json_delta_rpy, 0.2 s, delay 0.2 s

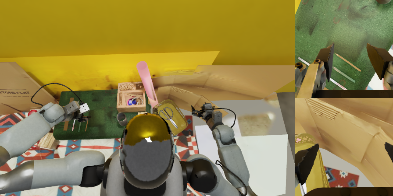R 416 -335 148, 77 21 -60, 27 -96 1, 92. L 310 355 196, 30 -23 -93, -84 -52 -15, 47. Camera -2 6 1232, 38 0 -92, 3 -100 2

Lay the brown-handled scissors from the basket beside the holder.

{"left": {"position": {"x": 3.4, "y": -23.3, "z": 6.5}, "rotation": {"roll": 1.8, "pitch": 0.2, "yaw": -6.3}, "grip": 0.52}}
